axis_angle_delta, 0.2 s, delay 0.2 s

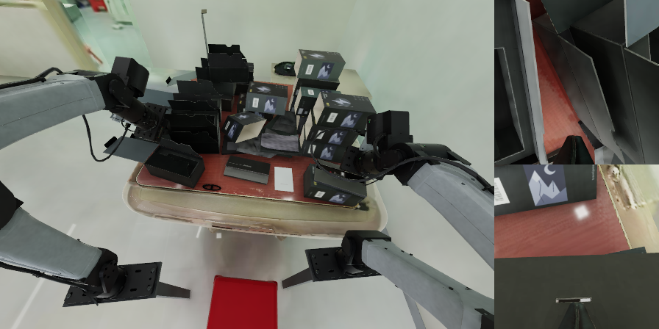R 241 -367 151, 56 -27 -78, -44 -90 0, 0. L 389 203 166, 44 -21 -87, 80 -34 49, 0. Camera -68 0 567, 61 -8 -79, -8 -100 4

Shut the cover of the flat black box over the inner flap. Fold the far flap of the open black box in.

right position: -0.3 0.4 -5.1; rotation: 0.31 0.64 0.70 1.9
left position: -0.9 0.8 -4.7; rotation: 0.66 0.32 0.68 1.4
